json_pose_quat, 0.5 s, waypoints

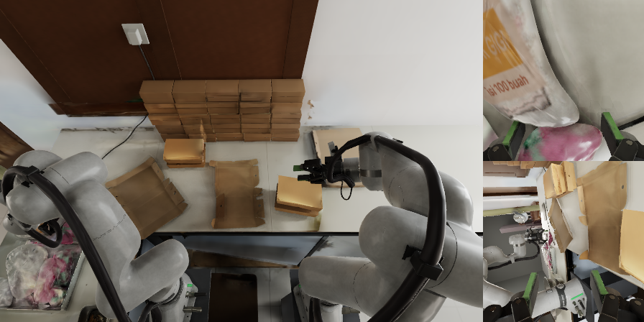R 380 -202 259, 16 91 -38, -6 -37 -93, 67. L 271 807 8, -2 -9 -100, 98 -20 0, 91. Camera -110 -6 1099, 55 2 -84, 1 -100 -2
{"right": {"position": [0.380, -0.202, 0.259], "rotation": [0.556, -0.826, 0.070, -0.049], "gripper": 0.067}, "left": {"position": [0.271, 0.807, 0.008], "rotation": [0.030, 0.774, 0.632, -0.036], "gripper": 0.091}}

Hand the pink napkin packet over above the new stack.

{"right": {"position": [0.381, -0.202, 0.258], "rotation": [0.556, -0.827, 0.070, -0.048], "gripper": 0.066}, "left": {"position": [0.275, 0.797, 0.010], "rotation": [0.026, 0.819, 0.571, -0.041]}}
